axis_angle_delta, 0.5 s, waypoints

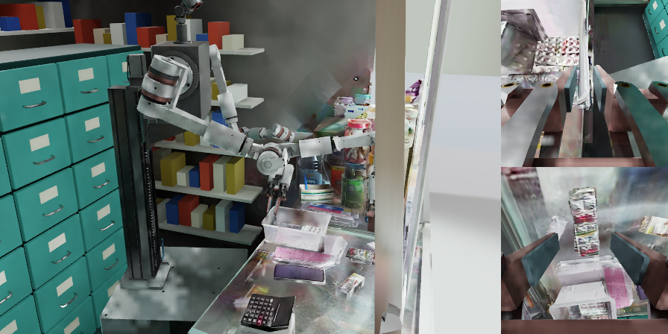R 735 -346 138, 1 1 -100, -47 -88 -1, 61. L 397 -145 87, -21 -63 -74, -95 31 0, 20. Base. Camera 387 -1648 811, -5 94 -34, 100 5 0

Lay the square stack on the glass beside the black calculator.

right position: 0.0 0.0 0.0; gripper: 6.2
left position: 0.0 0.0 -0.1; rotation: -0.33 -0.91 0.24 0.2; gripper: 0.0
base: 0.0 0.0 0.0
